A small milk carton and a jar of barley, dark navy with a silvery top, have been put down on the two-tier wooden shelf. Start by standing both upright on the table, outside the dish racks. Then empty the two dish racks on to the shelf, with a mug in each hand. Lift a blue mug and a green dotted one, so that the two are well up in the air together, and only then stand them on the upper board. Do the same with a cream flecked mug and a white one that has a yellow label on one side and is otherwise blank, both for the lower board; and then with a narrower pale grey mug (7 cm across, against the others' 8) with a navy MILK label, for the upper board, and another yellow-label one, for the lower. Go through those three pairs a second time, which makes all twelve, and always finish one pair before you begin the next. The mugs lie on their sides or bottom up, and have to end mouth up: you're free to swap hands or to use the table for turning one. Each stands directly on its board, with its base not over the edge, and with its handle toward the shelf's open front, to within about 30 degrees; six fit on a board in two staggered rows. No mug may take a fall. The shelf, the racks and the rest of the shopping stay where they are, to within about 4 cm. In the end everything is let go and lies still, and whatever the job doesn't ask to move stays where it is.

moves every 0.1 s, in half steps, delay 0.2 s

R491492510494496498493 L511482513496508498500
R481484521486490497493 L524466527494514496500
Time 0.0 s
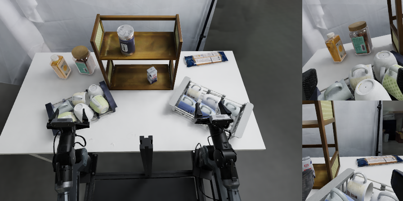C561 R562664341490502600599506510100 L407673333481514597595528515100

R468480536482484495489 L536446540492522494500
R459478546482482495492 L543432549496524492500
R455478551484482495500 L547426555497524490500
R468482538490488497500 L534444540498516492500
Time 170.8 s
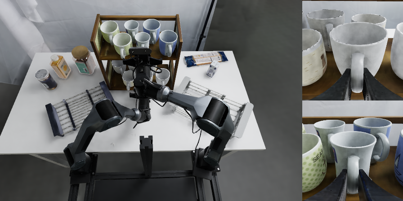C561 R488638393496517598600502504013 L488705391500523597600498501012

R502516506502502492490 L500516498500504506490
R502514506502502492490 L498514498
R504512504500502494490 L498514496
R506512502 L498512496
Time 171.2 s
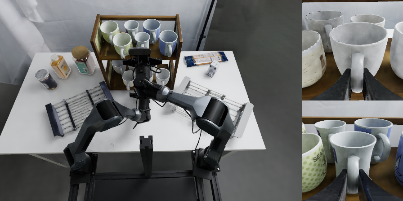C561 R488638393496516599600501504013 L488705391500521598600500500012

R506510502 L498512496
R506510502 L498512496
R504510502 L498512496
R504508502 L498510496
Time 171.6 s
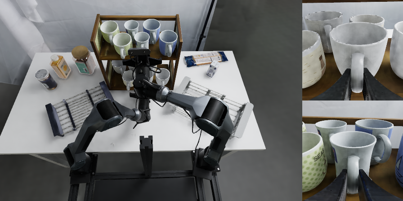C561 R488638393496515599600499505013 L488705391501521598600501499012

R504508502 L498510496
R504508500 L498510498
R502506500 L496508498
R500504500 L496508498
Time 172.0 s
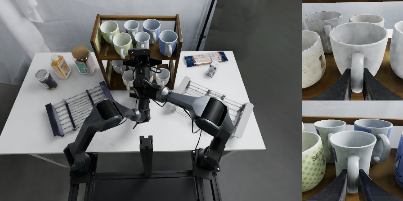C561 R488639393496515599600499504013 L488705391501521598600501499012

L498508498
L498506498
L500504500
hold
hold
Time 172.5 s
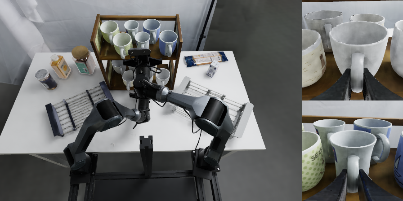C561 R488639393497515599600499504013 L488705391501521598600501499012

R500504500500500500533 L500502500498500500535
R500502500500500500533 L500504500498500500535
R498500500500500500525 L502498500500500500526
R494486496504498502506 L504474506508500498507
R494480496 L504468506510498497500
